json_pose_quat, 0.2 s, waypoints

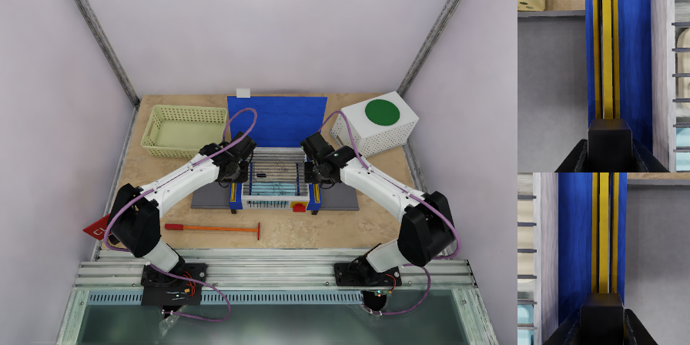R 296 -155 121, 40 -1 -92, -1 -100 1, 20. L 298 118 125, 39 0 -92, -2 -100 -1, 20. Camera -166 25 949, 50 1 -87, 0 -100 -1
{"right": {"position": [0.296, -0.155, 0.121], "rotation": [0.004, 0.979, -0.002, 0.203], "gripper": 0.020}, "left": {"position": [0.298, 0.118, 0.125], "rotation": [0.001, -0.980, 0.012, -0.199], "gripper": 0.020}}

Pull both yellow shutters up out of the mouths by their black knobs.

{"right": {"position": [0.290, -0.159, 0.186], "rotation": [-0.001, 0.978, 0.001, 0.210], "gripper": 0.008}, "left": {"position": [0.293, 0.124, 0.187], "rotation": [0.004, -0.977, 0.008, -0.212], "gripper": 0.007}}
